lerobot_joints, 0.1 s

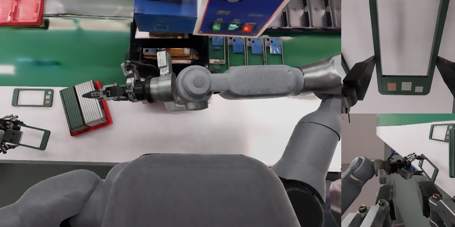R joints -160 -58 123 125 162 -2 18, 257 253 297, -5 96 -27, 19 -25 -95, 28. L joints 32 38 38 -112 -3 -23 44, 160 585 68, 2 3 -100, -98 19 -2, 76. Camera 110 24 880, 18 0 -98, 2 -100 0
{"right_j1.pos": -159.5, "right_j2.pos": -58.1, "right_j3.pos": 122.6, "right_j4.pos": 124.9, "right_j5.pos": 161.7, "right_j6.pos": -1.6, "right_j7.pos": 18.4, "right_grip.pos": 32, "left_j1.pos": 32.3, "left_j2.pos": 37.5, "left_j3.pos": 38.1, "left_j4.pos": -112.3, "left_j5.pos": -3.4, "left_j6.pos": -22.8, "left_j7.pos": 43.5, "left_grip.pos": 86}

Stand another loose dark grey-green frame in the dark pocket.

{"right_j1.pos": -160.8, "right_j2.pos": -59.3, "right_j3.pos": 122.5, "right_j4.pos": 122.2, "right_j5.pos": 162.2, "right_j6.pos": -5.2, "right_j7.pos": 15.8, "right_grip.pos": 31, "left_j1.pos": 31.3, "left_j2.pos": 43.5, "left_j3.pos": 31.6, "left_j4.pos": -117.7, "left_j5.pos": -14.3, "left_j6.pos": -20.1, "left_j7.pos": 49.4, "left_grip.pos": 74}
